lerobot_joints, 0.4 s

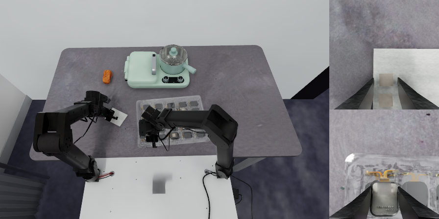R joints 58 108 65 -26 -14 -36, 184 57 25, -4 42 -91, 100 10 1, 33. L joints 0 90 42 -17 11 25, 320 268 19, 36 -20 -91, -47 -89 1, 29. Camera -145 -11 916, 48 -3 -88, -3 -100 2
{"right_j1.pos": 57.6, "right_j2.pos": 108.1, "right_j3.pos": 64.7, "right_j4.pos": -25.7, "right_j5.pos": -14.1, "right_j6.pos": -36.4, "right_grip.pos": 38, "left_j1.pos": 0.2, "left_j2.pos": 90.4, "left_j3.pos": 41.6, "left_j4.pos": -17.2, "left_j5.pos": 11.2, "left_j6.pos": 24.7, "left_grip.pos": 34}

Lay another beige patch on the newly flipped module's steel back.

{"right_j1.pos": 57.7, "right_j2.pos": 108.8, "right_j3.pos": 64.6, "right_j4.pos": -24.7, "right_j5.pos": -14.0, "right_j6.pos": -36.3, "right_grip.pos": 30, "left_j1.pos": 0.0, "left_j2.pos": 91.4, "left_j3.pos": 41.3, "left_j4.pos": -15.6, "left_j5.pos": 10.9, "left_j6.pos": 24.4, "left_grip.pos": 33}
